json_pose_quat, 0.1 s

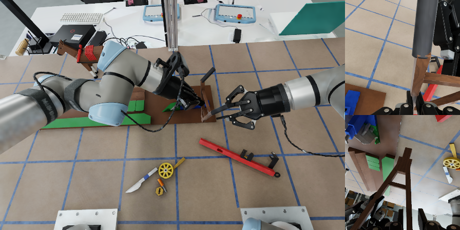R 409 -149 268, 1 84 -54, -95 -16 -26, 23. L 466 -96 250, -9 -78 -62, -95 -12 29, 9. Camera 219 -14 696, 41 3 -91, -2 -100 -5
{"right": {"position": [0.409, -0.149, 0.268], "rotation": [0.389, -0.708, 0.519, 0.279], "gripper": 0.023}, "left": {"position": [0.466, -0.096, 0.250], "rotation": [0.377, 0.714, -0.547, 0.223], "gripper": 0.009}}

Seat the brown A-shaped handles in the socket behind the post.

{"right": {"position": [0.409, -0.154, 0.271], "rotation": [0.389, -0.709, 0.519, 0.277]}, "left": {"gripper": 0.000}}
